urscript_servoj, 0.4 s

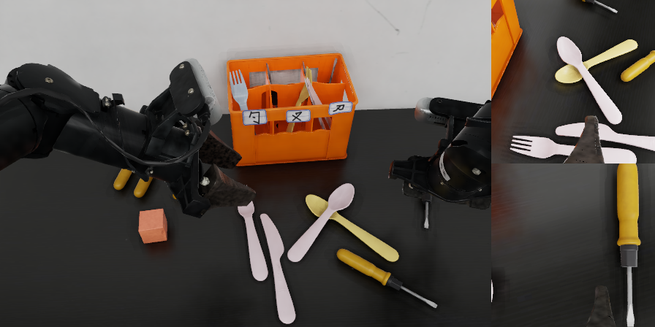R joints 24 100 -63 -31 39 60, 385 -214 71, 43 -14 -89, -28 -96 2, 53. L joints -13 94 -68 -57 56 86, 337 62 175, 15 -74 -65, -97 -25 6, 56. Camera 22 38 557, 66 2 -75, -1 -100 -4
servoj([0.4166, 1.7454, -1.0917, -0.5398, 0.6768, 1.0559]) # right
rq_move(121) # right
servoj([-0.2283, 1.6364, -1.1891, -1.0031, 0.9715, 1.5066]) # left
rq_move(113) # left

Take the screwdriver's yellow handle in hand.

servoj([0.3696, 1.8851, -1.0680, -0.6462, 0.5308, 1.1772]) # right
rq_move(160) # right
rq_move(112) # left
